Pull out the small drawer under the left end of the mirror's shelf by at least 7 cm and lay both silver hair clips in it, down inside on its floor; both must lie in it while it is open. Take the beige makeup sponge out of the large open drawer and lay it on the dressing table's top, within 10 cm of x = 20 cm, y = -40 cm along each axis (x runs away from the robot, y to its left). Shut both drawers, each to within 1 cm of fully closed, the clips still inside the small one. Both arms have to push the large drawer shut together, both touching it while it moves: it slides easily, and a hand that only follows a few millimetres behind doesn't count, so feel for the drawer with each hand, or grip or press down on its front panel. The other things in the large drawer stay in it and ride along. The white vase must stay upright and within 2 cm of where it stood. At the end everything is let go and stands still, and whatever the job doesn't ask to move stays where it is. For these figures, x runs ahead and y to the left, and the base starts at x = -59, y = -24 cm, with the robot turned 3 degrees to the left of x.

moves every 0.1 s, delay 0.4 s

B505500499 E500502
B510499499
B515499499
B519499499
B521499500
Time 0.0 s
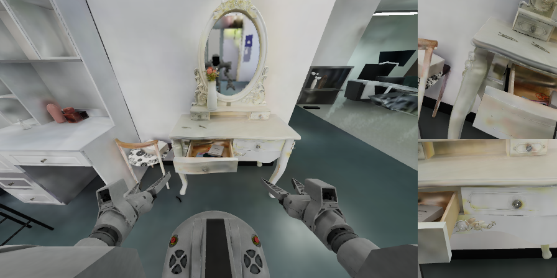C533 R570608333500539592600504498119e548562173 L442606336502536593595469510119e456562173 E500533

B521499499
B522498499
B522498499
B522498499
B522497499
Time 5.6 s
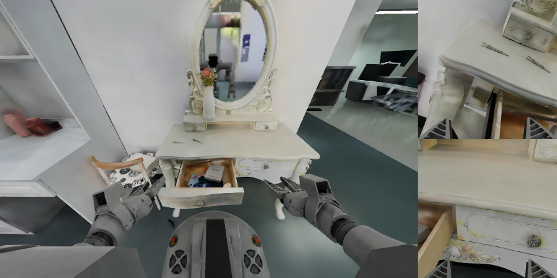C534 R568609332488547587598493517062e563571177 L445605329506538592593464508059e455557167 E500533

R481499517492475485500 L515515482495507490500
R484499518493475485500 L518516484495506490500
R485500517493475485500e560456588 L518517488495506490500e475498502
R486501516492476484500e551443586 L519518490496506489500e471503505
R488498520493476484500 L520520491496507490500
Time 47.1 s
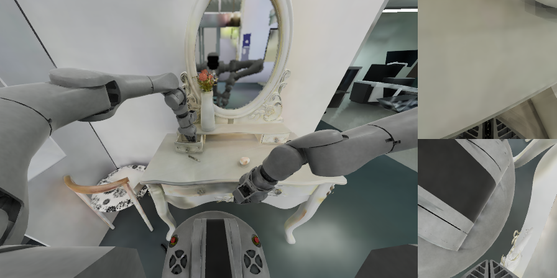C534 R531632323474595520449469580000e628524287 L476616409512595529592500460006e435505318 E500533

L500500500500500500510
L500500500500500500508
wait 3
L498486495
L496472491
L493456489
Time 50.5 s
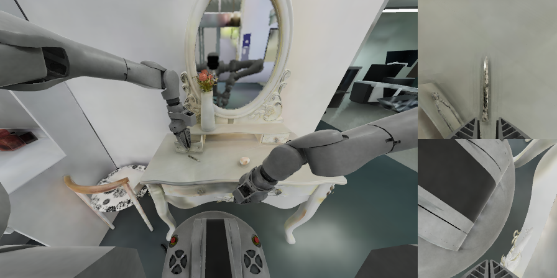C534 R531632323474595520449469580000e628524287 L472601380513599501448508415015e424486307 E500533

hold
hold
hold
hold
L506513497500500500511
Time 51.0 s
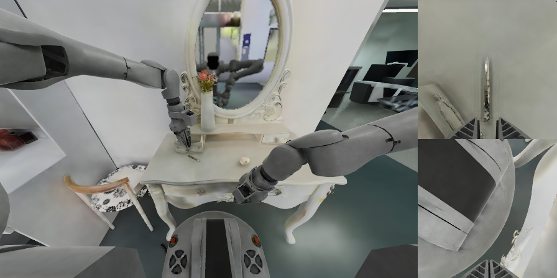C534 R531632323474595520449469580000e628524287 L472600380513599502447508416015e425486307 E500533

L514525495500501500511
L514534494499501501506
L511538495
L505532497
L500524497
L498517499
L497513500
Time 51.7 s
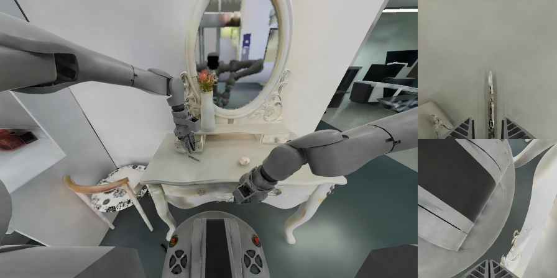C534 R531632323474595520449469580000e628524287 L478609379514599502446509416025e427488309 E500533

L498508500e505499501
L498504500e504497500
L500500500 B500500500
L500500500
L497499500
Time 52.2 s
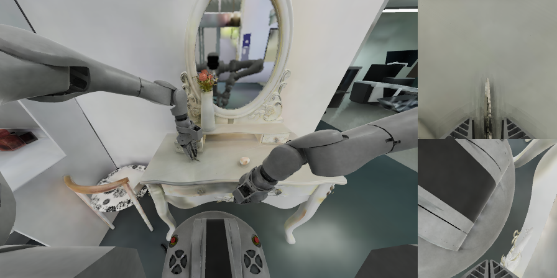C534 R531632323474595520449469580000e628524287 L479618378513599501446508417025e428493312 E500533

L498497500
L498498501
hold
hold
hold
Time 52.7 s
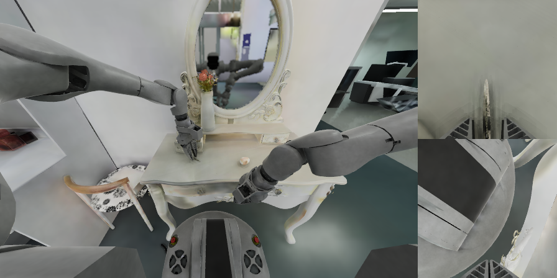C534 R531632323474595520449469580000e628524287 L479617378513599501446508417025e428492312 E500533

L499502501
L499504501
L500503501
L500502501
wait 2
L499500501500500500475
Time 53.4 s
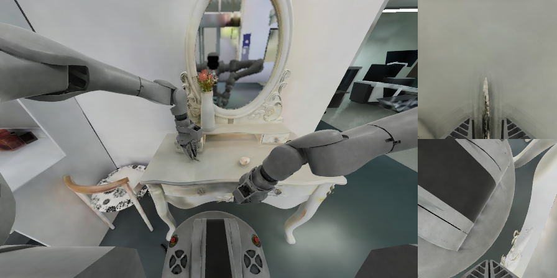C534 R531632323474595520449469580000e628524287 L478617378513599501446508416025e428492312 E500533

L498499503500500500475
L498499502500500499493
L500500500500500499495
L501495488500500500495
L501490477500501500495
L498471488500496499495
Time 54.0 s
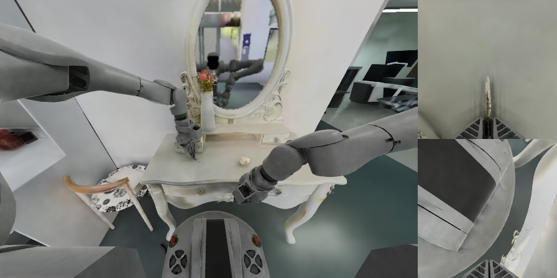C534 R531632323474595520449469580000e628524287 L478617379513599501447508416006e428492312 E500533

L497455502500491498495
L495455517499482496495
L493463525498474495495
L491471530497471495495
L491474530497471495495
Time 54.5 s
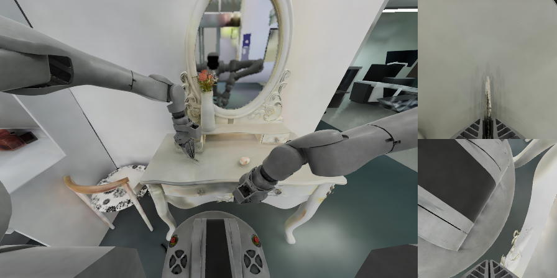C534 R531632323474595520449469580000e628524287 L478610373514599501449508414006e425488308 E500533

L491481530497471495495
L490486531497472495495
L490493533497473495495
L490499534497473495495
L492503526497479496495
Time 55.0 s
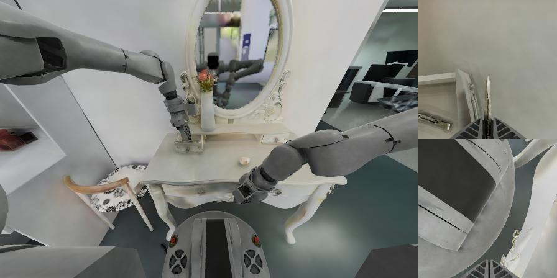C534 R531632323474595520449469580000e628524287 L474593386522597505493506400006e426484306 E500533

L495504518498485497495
L499502509499493499495
L500502502e508500502
hold
L501498502
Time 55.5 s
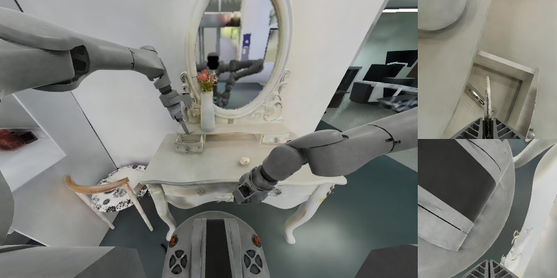C534 R531632323474595520449469580000e628524287 L470590402527596511536501407006e432487311 E500533

L501498501
hold
hold
hold
hold
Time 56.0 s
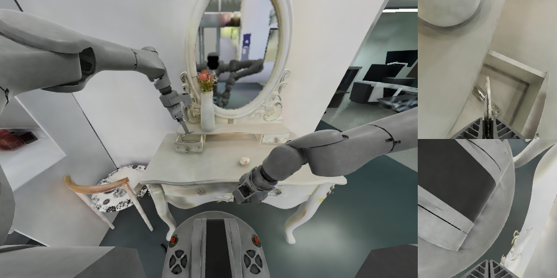C534 R531632323474595520449469580000e628524287 L469590403527596512540500408006e435488312 E500533

hold
L501514499500500499495
L503529498
L502533497499494498495
L502530498499487498495
L497523499499483500495
L496517498499482500495
L496512498499483500495
L494512498498484501495
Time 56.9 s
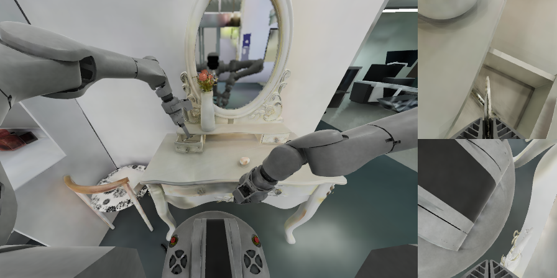C534 R531632323474595520449469580000e628524287 L471599404528595514545500411006e432492313 E500533

L495511498498486501495
L496511499499487501495
L496511499499487500495
L495512498498488500495
L495512499498488501495
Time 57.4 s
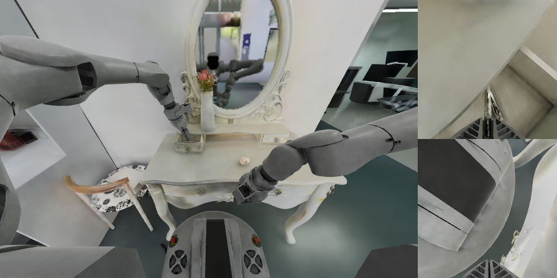C534 R531632323474595520449469580000e628524287 L470605405524595522567500426006e429494313 E500533

L497511500498489501495
L497512501499489501495
L498512503499488500495
L498513501498490500495e510502504
L499512500499493501495e510500503
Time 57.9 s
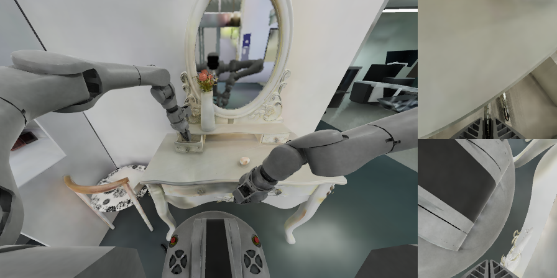C534 R531632323474595520449469580000e628524287 L469609407518595527584499445006e429499314 E500533

L501501506501497501495
L500500502
hold
hold
hold
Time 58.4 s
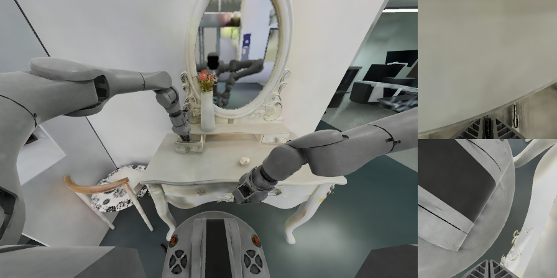C534 R531632323474595520449469580000e628524287 L468614408513595528592499460006e431501316 E500533

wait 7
L500500500500500500514
L500500500500500500511
L500500500500500500509
hold
hold
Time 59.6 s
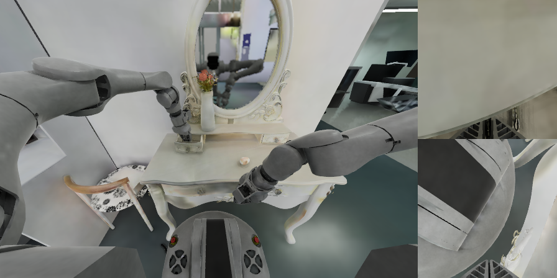C534 R531632323474595520449469580000e628524287 L468614408513595528592499460006e432501316 E500533

hold
L499488496
L497475493
L495460490
L495452488
L495451484502497498500
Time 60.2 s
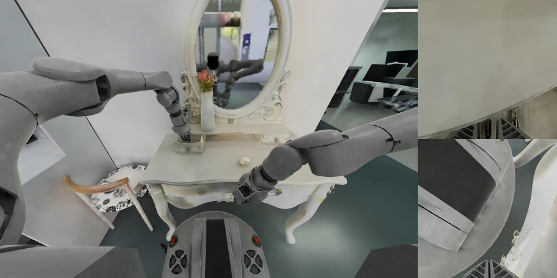C534 R531632323474595520449469580000e628524287 L468613408513595528592499460015e431500316 E500533

L497454480503495496500
L500474472506487492500e448484461
L504493466509479488500e434499451
L507500462510477486500e434512447
L508504460510477485500e443522449
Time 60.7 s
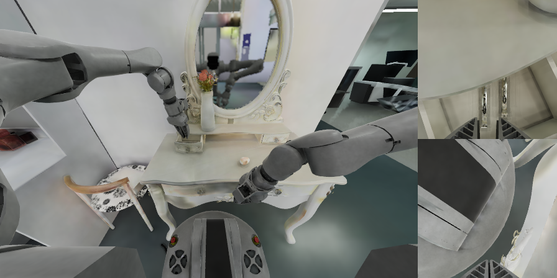C534 R531632323474595520449469580000e628524287 L467595400513595528592498462015e423492308 E500533

L507503469507482488500
L505500480505487491500
L502500491502493496500
L500501497500497498500
hold
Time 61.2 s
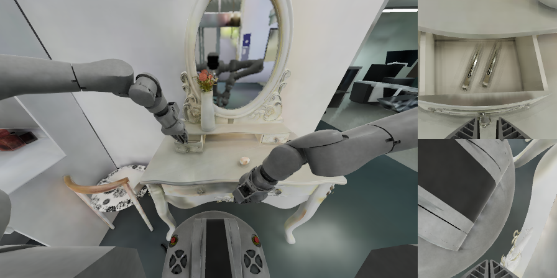C534 R531632323474595520449469580000e628524287 L469594382518587546598484491015e398493289 E500533

hold
hold
hold
hold
hold
hold
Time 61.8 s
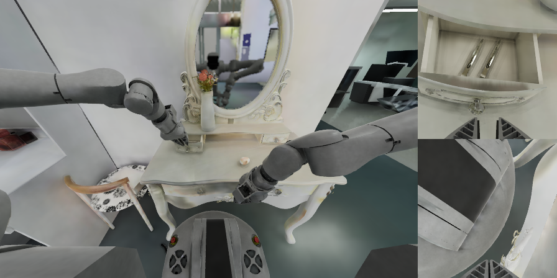C534 R531632323474595520449469580000e628524287 L470594379519585550598479498015e393497283 E500533

L500513500
L500526501
L499537500
L499541500
L500529504
L500516510
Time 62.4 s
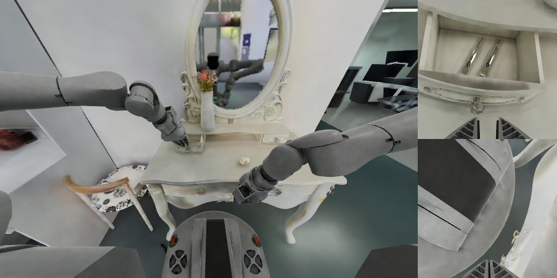C534 R531632323474595520449469580000e628524287 L470597379520584550598478499015e393498284 E500533

L499506516
L499502517
L500499522e513491514
L501500526e516491517
L501496531
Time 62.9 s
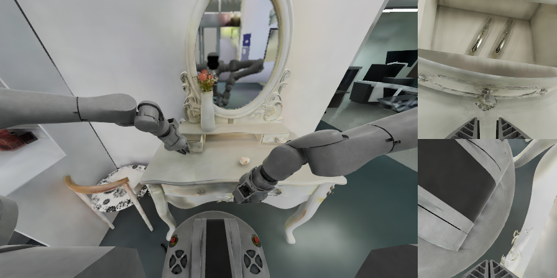C534 R531632323474595520449469580000e628524287 L470610382520585549597478500015e395502289 E500533

L500497531
L501499527
L501500524
L501501517
L501501511
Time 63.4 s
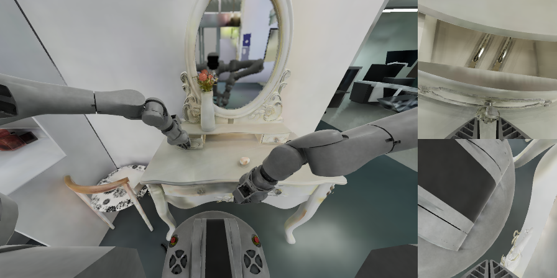C534 R531632323474595520449469580000e628524287 L470610394520584550597478500015e401500296 E500533

L501501508
L501501507
L501501503
hold
hold
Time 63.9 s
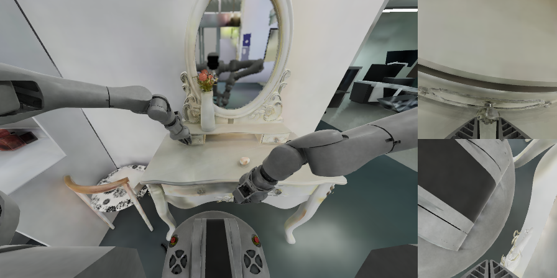C534 R531632323474595520449469580000e628524287 L470610404519584550597478500015e407499301 E500533

hold
hold
hold
R500500500500500500536 L498494486500500500534
R500500500500500500536 L496489472500500500534
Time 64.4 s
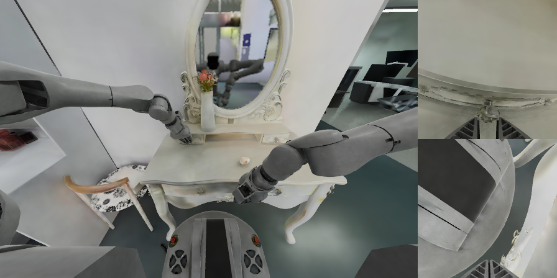C534 R531632323474595520449469580000e628524287 L470610406519584550598478499015e408499302 E500533

R500500500500500500525 L488473464501499500518
R500500500500500500505 L482461461
L484463470
L488472477
L493486488
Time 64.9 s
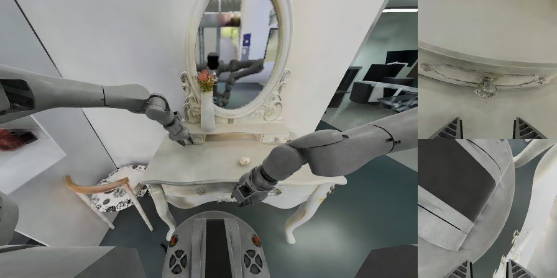C534 R531632323474595520449469580031e628524287 L470609400520585549598478498046e405499299 E500533

L497495497
hold
hold
hold
hold
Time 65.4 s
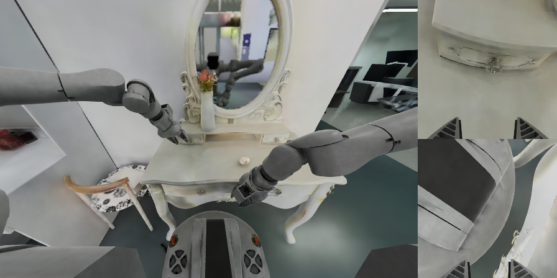C534 R531632323474595520449469580035e628524287 L464595386519584550598478499048e394496284 E500533

hold
hold
hold
hold
hold
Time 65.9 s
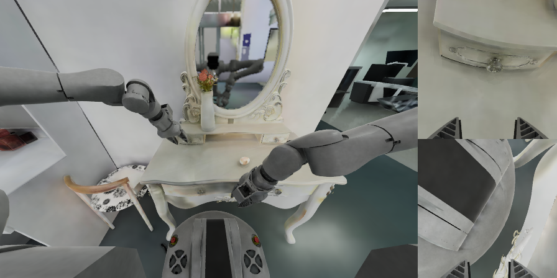C534 R531632323474595520449469580035e628524287 L464595386519584550598478499048e393496284 E500533

hold
hold
hold
hold
hold
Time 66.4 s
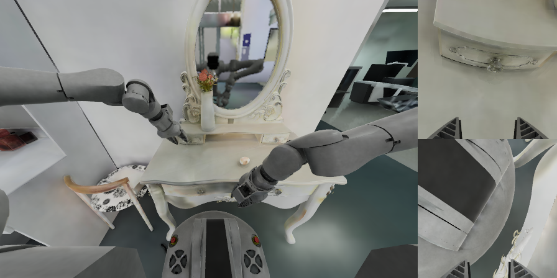C534 R531632323474595520449469580035e628524287 L464595386519584550598478499048e393496284 E500533

done
